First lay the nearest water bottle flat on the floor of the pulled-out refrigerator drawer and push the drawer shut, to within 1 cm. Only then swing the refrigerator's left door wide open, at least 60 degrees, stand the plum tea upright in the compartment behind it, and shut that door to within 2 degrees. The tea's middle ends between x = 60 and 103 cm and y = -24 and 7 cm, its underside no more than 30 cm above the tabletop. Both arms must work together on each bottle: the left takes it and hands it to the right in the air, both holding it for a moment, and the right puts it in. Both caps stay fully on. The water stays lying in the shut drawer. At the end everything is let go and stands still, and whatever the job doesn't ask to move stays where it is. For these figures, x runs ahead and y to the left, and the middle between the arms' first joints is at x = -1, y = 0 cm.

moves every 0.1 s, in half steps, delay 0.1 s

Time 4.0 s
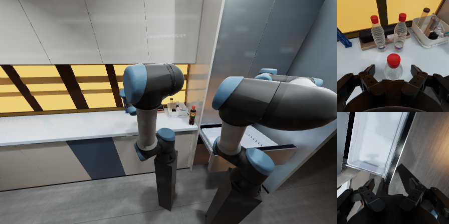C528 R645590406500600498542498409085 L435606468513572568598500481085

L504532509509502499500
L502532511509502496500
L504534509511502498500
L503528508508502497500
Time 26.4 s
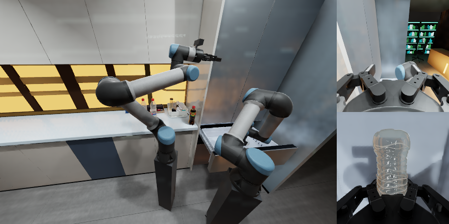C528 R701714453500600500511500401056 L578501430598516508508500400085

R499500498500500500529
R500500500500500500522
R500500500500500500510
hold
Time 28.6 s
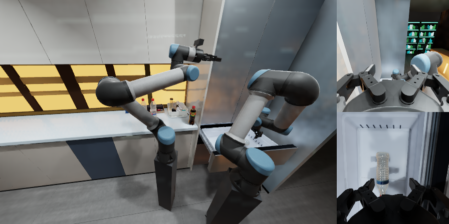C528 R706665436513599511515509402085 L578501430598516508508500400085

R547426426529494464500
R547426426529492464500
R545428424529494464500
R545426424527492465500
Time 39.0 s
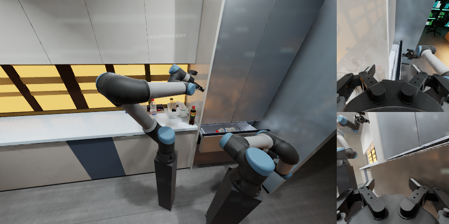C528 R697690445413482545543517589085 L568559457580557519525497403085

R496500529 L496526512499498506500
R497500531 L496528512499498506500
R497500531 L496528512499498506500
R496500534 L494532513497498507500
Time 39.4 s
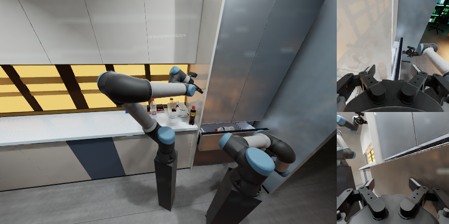C528 R696690449413482545543517589085 L567563459578559519526497403085

R494500535 L494530513497498507500
R496500537 L494530513498498508500
R496500537 L494530513500498507500
R496500534 L493532514500498507500
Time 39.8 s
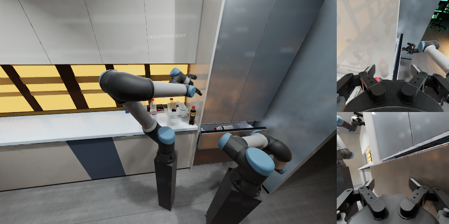C528 R696690456413482545543517589085 L566569462575563520528497404085

R496500529 L494528513499498506500
R496500529 L494528513499498506500
R495500532 L496528512499498506500
R494500535 L494532513497498507500
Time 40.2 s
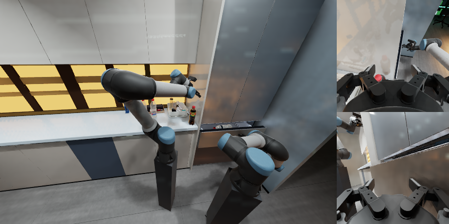C528 R695690461413482546543517589085 L565574464573566520529498404085

R494500535 L494530513497496507500
R494500535 L493532514497496507500
R494500535 L493530514499498506500
R494500535 L494532513499498506500
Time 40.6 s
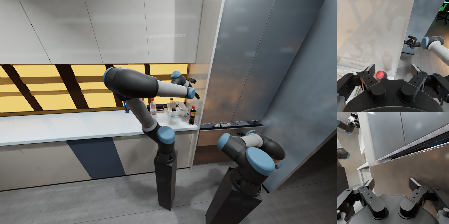C528 R695690467413482546543517589085 L564579467570569521531497405085

R496500529 L496526512499498506500
R496500529 L496528512499498506500
R495500532 L496528512499498506500
R494498535 L494530513500498507500
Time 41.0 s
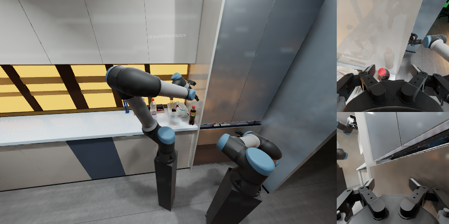C528 R694690473413482545543517589085 L564585469567571521532498405085

R494498535 L494530513500498507500
R494500535 L494530513500498507500
R494500535 L494530513497498507500
R496500534 L494530513497498507500
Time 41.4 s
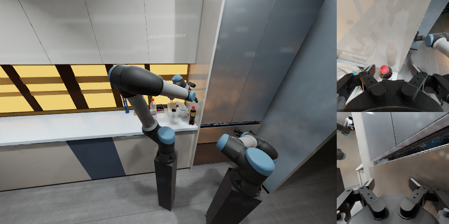C528 R693690479413482545543517589085 L563590471563574521533499406085

R496500529 L494528513499498506500
R496500519 L496524512501498504500
R498500508 L495522511501498504500
R500500500 L500500500500500500500
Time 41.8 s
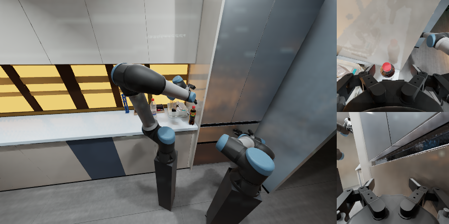C528 R693690482413482545543517589085 L562594473561576522534499406085

R500500500 L500500500
R499500496
R502496496 L499504503
R503494501
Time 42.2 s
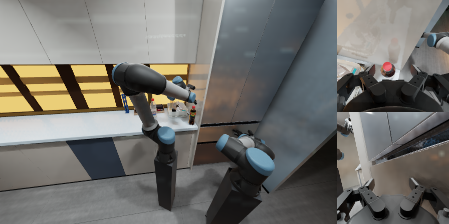C528 R692691481413482545543518589085 L562594474561576522534499406085

R504494502
R504492502
R503494501
R503496501
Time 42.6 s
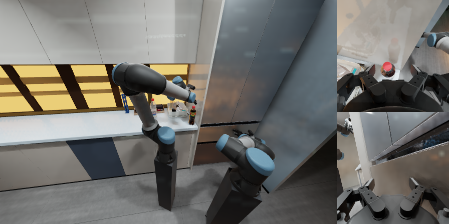C528 R693691481413482545543518589085 L562594474561576521534499406085

R503496501
R503496501
hold
R503494501
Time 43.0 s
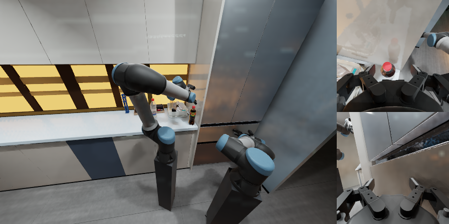C528 R693691481413482545543517589085 L562594474561576521534499406085

R503496501
R500494500501498497500
R498490497501496490500
R491486489503492479500
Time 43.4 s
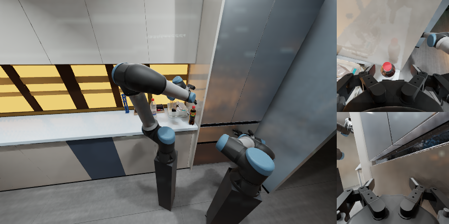C528 R692690481412484545542517589085 L562594474561576521534499406085

R486488483503490469500
R480492477504488459500
R479498476501490451500
R479504476501492447500
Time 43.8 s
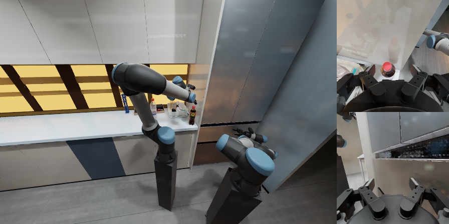C528 R690689478408501539539507592085 L562594474561576521534499406085

R484510477499494445500
R488516479501498447500
R496518486500502450500
R501516490500504457500
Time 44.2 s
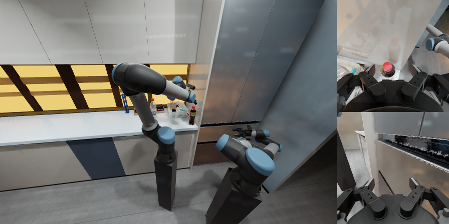C528 R687691474414535537537492593085 L562594474561576522534499406085

R503512493499504467500
R502508496500504478500
R500504500501502490500
hold
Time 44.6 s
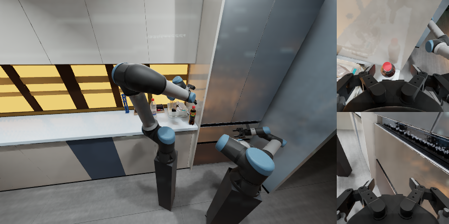C528 R688692473421548539537487592085 L562594474561576522534499406085

hold
hold
hold
R488478503503502512500
R473460506508506526500
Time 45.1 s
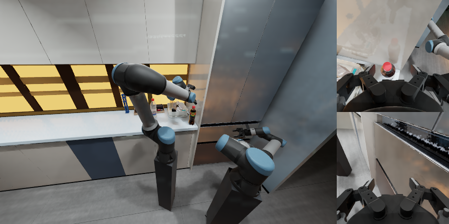C528 R687692473421547539537487592085 L562594474561576522534499406085

R462448508510508537500
R462450508510508537500
R464450507508508538500
R464452507508508538500
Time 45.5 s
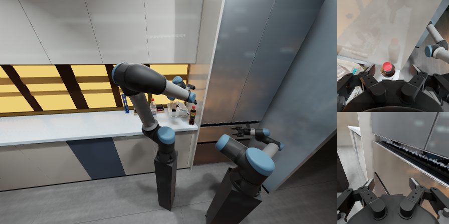C528 R680682475414525545544491589085 L562594474561576522534499406085

R462452508508508538500
R462452508510508537500
R462452508510508537500
R462452508510508537500
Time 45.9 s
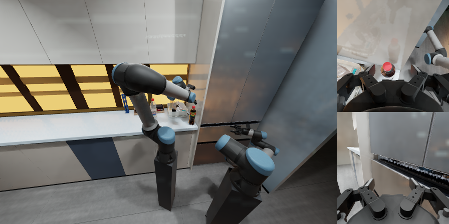C528 R673673476414502550550497586085 L562594474561576522534499406085

R477470506507504524500
R489490502502502511500
hold
hold
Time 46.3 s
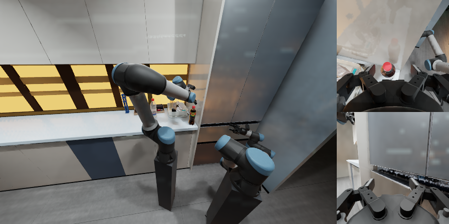C528 R670669477415491552552500585085 L562594474561576522534499406085

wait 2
R500500507
R500500514
R498500518
R499498517
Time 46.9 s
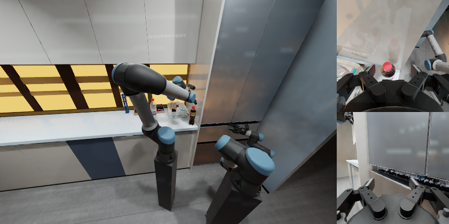C528 R670669479415491552552501585085 L562594474561576522534499406085

R498496516
R500496514
R500496514
R502496513
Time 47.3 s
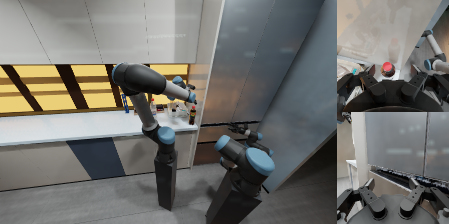C528 R670669481415491552552501585085 L562594474561576522534499406085

R501496512
R502496511
R501496509
R501496509
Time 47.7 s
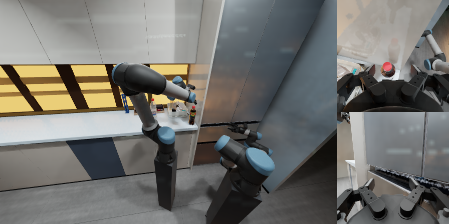C528 R670669483415491552552501585085 L562594474561576522534499406085

R501496509
R501496509
R501496509
R500496507
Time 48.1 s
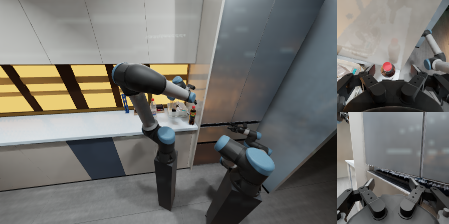C528 R669669484415491552552501585085 L562594474561576522534499406085

R502496506
R502496506
R503496508
R501496509
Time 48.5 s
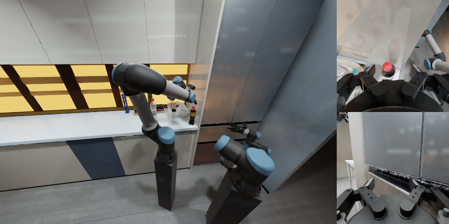C528 R669670485415491552552501585085 L562594474561576522534499406085

R501496509
R500496507
R502494506
R502494503
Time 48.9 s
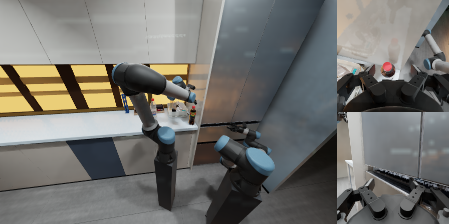C528 R669670486415491552552501585085 L562594474561576522534499406085

R502496503
R502496503
R502496503
R503496501
R503496501
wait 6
R500498500
R500496500
R500496500
R500494500
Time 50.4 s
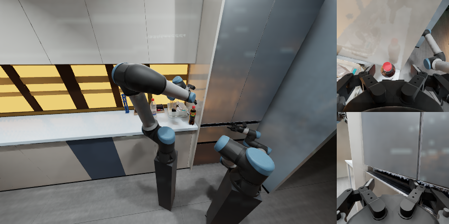C528 R669669486415491552552501585085 L562594474561576522534499406085

R500494500
R500494500
R500496500
R500494500
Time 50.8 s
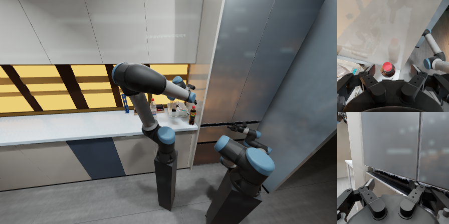C528 R670668486415491552552501585085 L562594474561576522534499406085

R500494500
R500494500
R500500500
hold
R500502500
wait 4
R499498498
R497498499
R499498488
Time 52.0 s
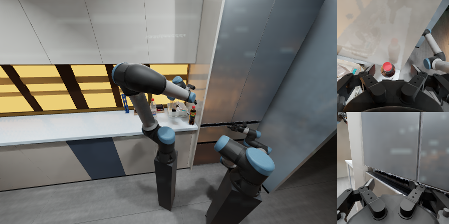C528 R670668486415491552552500585085 L562594474561576522534499406085

R501498476
R503498464
R503498464
R501498473
